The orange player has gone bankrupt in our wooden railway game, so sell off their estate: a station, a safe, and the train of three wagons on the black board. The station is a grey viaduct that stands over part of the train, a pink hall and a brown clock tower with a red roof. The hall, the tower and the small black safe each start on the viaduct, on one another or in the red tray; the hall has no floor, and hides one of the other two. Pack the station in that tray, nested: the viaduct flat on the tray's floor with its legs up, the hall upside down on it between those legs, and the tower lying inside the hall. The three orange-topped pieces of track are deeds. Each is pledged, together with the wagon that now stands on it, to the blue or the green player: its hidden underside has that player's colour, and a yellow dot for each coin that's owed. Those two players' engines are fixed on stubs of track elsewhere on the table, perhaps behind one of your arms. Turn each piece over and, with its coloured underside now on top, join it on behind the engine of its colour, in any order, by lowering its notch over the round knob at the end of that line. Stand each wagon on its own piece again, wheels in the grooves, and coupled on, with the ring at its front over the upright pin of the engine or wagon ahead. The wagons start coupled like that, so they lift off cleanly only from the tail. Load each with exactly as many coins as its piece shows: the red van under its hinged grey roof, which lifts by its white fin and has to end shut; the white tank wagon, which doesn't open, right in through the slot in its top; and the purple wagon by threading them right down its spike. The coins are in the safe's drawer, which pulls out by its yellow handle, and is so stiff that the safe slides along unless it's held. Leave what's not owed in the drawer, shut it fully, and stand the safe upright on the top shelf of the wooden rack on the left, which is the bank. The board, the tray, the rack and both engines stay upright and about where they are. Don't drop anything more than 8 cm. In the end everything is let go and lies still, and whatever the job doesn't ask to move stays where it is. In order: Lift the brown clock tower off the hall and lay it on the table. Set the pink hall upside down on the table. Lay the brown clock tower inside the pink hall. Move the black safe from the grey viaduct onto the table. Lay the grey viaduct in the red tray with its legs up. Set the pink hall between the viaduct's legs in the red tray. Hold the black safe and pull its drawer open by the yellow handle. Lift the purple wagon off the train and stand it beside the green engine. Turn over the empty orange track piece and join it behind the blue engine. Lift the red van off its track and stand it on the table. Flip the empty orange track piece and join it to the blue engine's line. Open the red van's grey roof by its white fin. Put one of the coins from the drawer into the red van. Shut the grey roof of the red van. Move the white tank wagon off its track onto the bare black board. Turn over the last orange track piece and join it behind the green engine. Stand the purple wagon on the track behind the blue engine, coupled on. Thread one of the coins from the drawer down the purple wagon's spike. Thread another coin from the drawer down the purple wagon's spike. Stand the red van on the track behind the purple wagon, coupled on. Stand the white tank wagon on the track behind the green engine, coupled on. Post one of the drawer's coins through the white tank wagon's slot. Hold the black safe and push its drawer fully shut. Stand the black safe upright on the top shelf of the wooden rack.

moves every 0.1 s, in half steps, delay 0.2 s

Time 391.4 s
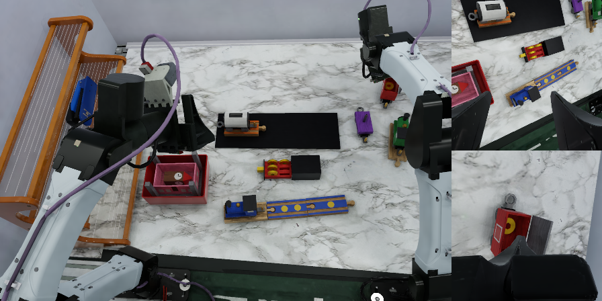C559 R589697418546571553586448495000 L467653351550562560586461468070

R512486495
R513518488494502499500
R512530486492502498500
R512530486494502499500
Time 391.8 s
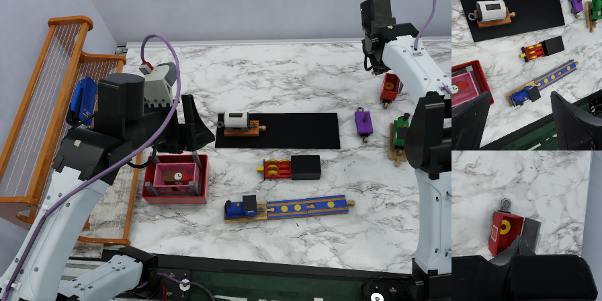C559 R588691419546570554586449493000 L467653351550562560586461468070

R506532487494502499500
R502530492
R496526498500500500500
R498524499
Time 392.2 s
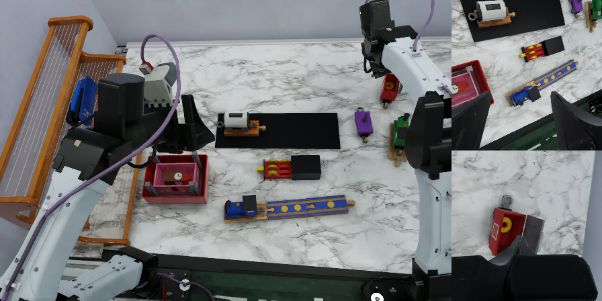C559 R589693418546571553586449494000 L467653351550562560586461468070

R499524497
R500518496
R499516497
R500516496
